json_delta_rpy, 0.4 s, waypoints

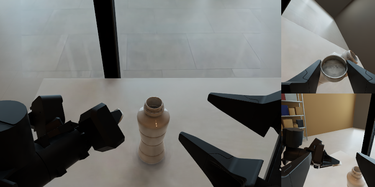R 211 -39 307, 59 81 -2, 81 -59 -2, 64. L 328 85 169, 77 -59 -23, -27 -64 72, 34. Camera 62 28 491, 72 0 -70, 0 -100 0

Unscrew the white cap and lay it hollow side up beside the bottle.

{"right": {"position": {"x": -0.1, "y": 0.3, "z": -0.5}, "rotation": {"roll": 0.1, "pitch": 0.0, "yaw": 0.8}}, "left": {"position": {"x": 33.4, "y": 39.5, "z": -96.2}, "rotation": {"roll": 35.2, "pitch": -9.3, "yaw": 0.0}, "grip": 0.32}}
